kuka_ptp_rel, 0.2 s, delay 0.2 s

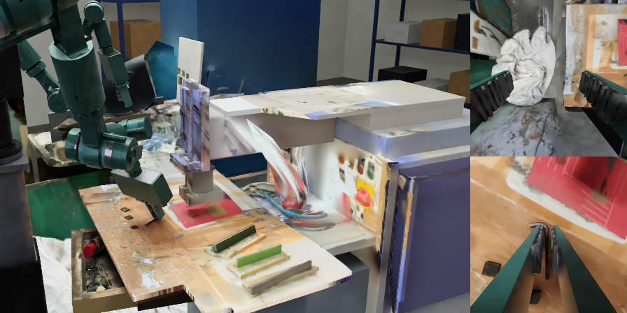R joints -70 114 56 -50 -20 54 31, 342 80 20, 39 24 -89, 52 -86 -1, 10. L joints 57 84 -92 -121 -2 140 -14, 359 474 258, 25 2 -97, 2 -100 -2, 80. Camera -12 -1208 651, 39 86 -33, 91 -42 0

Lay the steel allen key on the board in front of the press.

R: PTP_REL {A1 0.51, A2 -2.64, A3 -5.84, A4 -8.35, A5 4.51, A6 7.98, A7 1.55}
R: GRIP(64.0)
